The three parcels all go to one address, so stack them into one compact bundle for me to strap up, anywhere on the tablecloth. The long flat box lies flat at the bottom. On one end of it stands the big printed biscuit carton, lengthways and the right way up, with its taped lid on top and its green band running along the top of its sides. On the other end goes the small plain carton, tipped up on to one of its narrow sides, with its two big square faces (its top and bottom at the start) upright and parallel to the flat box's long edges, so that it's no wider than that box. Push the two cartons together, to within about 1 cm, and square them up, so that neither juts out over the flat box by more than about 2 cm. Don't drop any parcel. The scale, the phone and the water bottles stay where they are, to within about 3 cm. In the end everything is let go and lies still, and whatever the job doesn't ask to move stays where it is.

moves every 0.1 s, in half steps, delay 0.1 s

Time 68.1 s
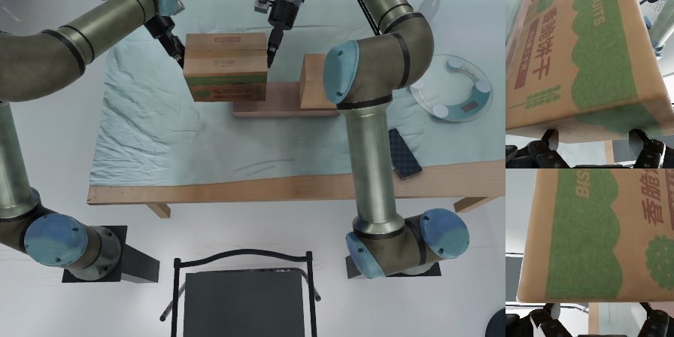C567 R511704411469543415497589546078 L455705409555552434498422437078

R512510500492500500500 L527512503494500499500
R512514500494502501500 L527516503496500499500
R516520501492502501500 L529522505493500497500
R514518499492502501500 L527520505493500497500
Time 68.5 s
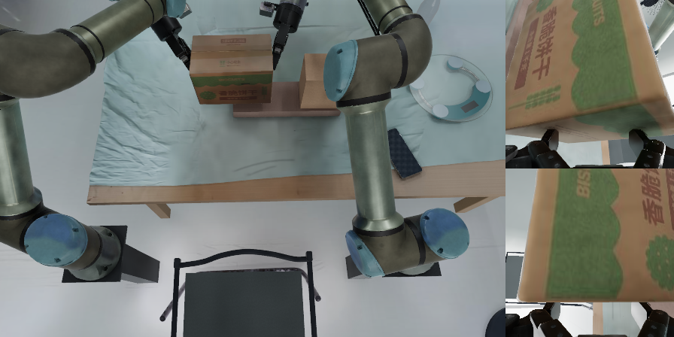C567 R515706411469539413497591542078 L458708409554549432498420441078

R514518499494500501500 L525518503493500497500
R512514500494502501500 L525516503
R510514500 L523514502496498499500
R508512499494502501500 L521512504
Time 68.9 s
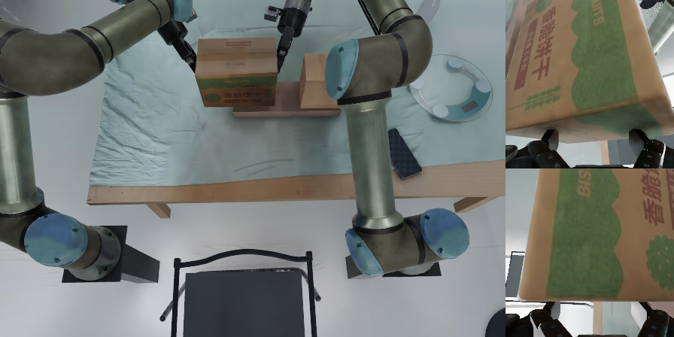C567 R518710411468536412497592539078 L461711409554546430497418443078

R508512499 L521512504496498499500
R506508499 L519510503
R502508500 L515510503
R498508498 L511510502
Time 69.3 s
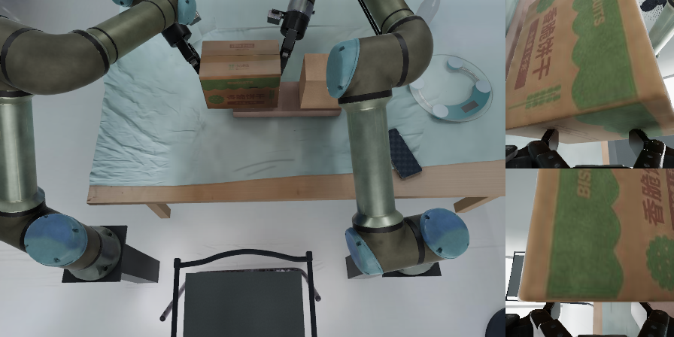C567 R519712411468534412497593537078 L463713410555545430498417445078

R498510498 L511512502
R498508498 L510510500
R498508498 L511510502
R496508499 L508510500
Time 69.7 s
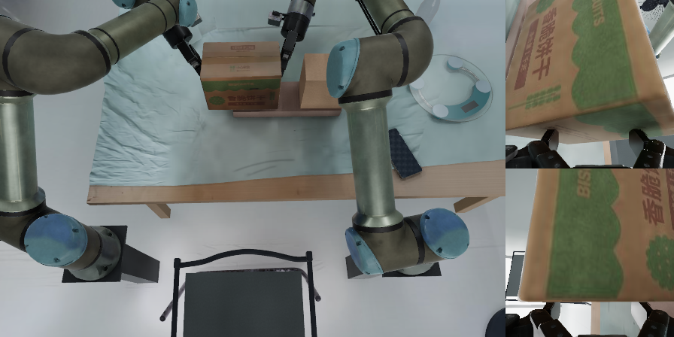C567 R520714411468534412497593537078 L464715410555545430498417445078

R496506499 L509510502
R496504499 L508508500
R496504499 L509506502
R495504497 L508506500
